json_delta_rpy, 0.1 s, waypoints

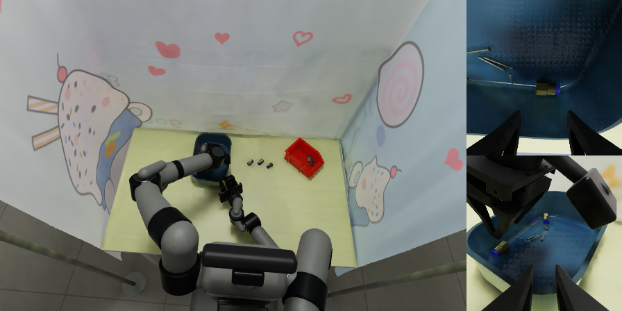R 412 104 76, 82 54 -18, 55 -84 0, 20. L 463 204 69, -4 32 -95, -99 -14 0, 41. Camera -100 34 1182, 49 2 -87, 8 -100 2

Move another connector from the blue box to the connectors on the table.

{"right": {"position": {"x": -4.2, "y": 0.1, "z": -9.2}, "rotation": {"roll": -1.1, "pitch": 1.9, "yaw": 1.0}, "grip": 0.23}, "left": {"position": {"x": -4.2, "y": 7.1, "z": -26.2}, "rotation": {"roll": 0.1, "pitch": 0.3, "yaw": -0.2}, "grip": 0.47}}
